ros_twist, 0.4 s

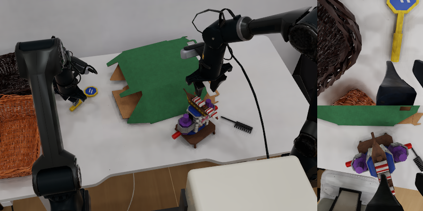R 273 -119 207, 3 3 -100, 25 -97 -2, 44. L 441 310 62, 18 4 -98, -66 -74 -15, 35. Camera -399 157 989, 63 -12 -77, -19 -98 0

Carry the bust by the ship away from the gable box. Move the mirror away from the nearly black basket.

right_twist: {linear: {x: -0.010, y: 0.020, z: -0.006}, angular: {x: -0.02, y: 0.02, z: 0.25}}
right_gripper: {position: 0.050}
left_twist: {linear: {x: 0.000, y: 0.000, z: 0.000}, angular: {x: 0.00, y: 0.00, z: -0.02}}
left_gripper: {position: 0.036}
